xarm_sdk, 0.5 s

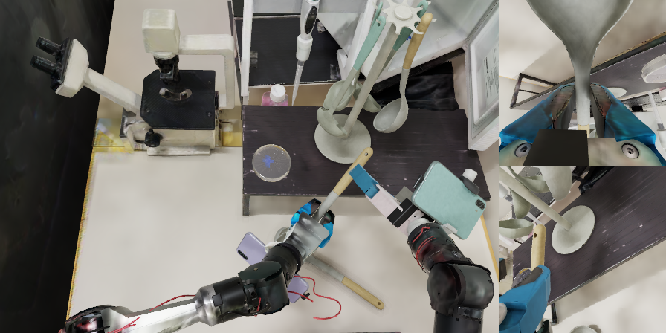R 313 -262 315, 80 5 -60, -34 -79 -51, 40. L 280 -191 221, 58 -44 -69, 66 74 8, 17. Camera -2 3 1046, 43 -5 -90, -4 -100 3
right.set_servo_cartesian([313.0, -261.9, 315.0, -139.6, -37.6, -50.5])
right.set_gripper_position(242)
left.set_servo_cartesian([279.9, -190.6, 220.7, 173.2, 45.8, 133.3])
left.set_gripper_position(104)

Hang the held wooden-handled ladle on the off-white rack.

right.set_servo_cartesian([300.2, -252.2, 302.9, -141.4, -31.5, -50.6])
right.set_gripper_position(249)
left.set_servo_cartesian([279.9, -190.3, 222.8, 173.4, 46.0, 133.6])
left.set_gripper_position(0)
